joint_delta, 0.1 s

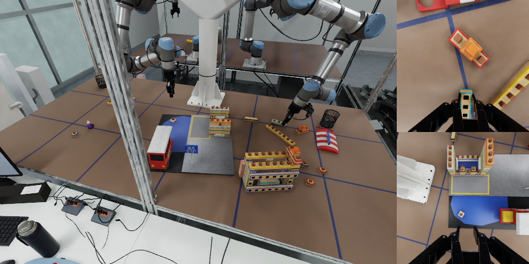R joints 35 -49 115 -115 115 -39, 399 -121 233, -2 2 -100, 98 21 -1, 40. L joints -29 -62 -97 -167 -118 -152, 206 597 28, -6 -26 -96, 97 -26 1, 31. Camera 1442 365 842, -75 -23 -62, -29 96 0

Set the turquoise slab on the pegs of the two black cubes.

R522541435507579583496 L502531427528530501469
